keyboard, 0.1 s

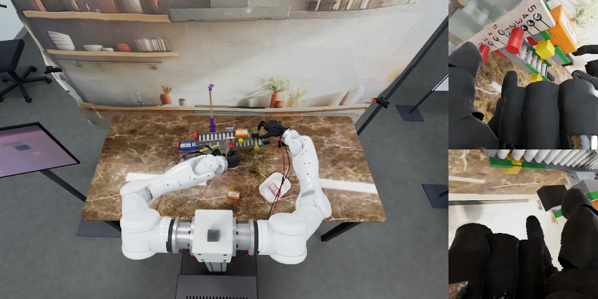R 201 1062 759, -88 46 -4, 5 0 -100, 36, tips 2 -117 210, 12 -168 195, -24 -127 100, -12 -128 91, 9 -120 81. L 32 1085 645, -20 59 78, 98 13 15, 39, tips -31 119 205, -18 164 198, -28 125 101, -16 123 93, 2 118 87. Camera 1264, 0 85 53, 100 0 0

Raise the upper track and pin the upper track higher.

R> x1 L> d1 r1 w2 x1
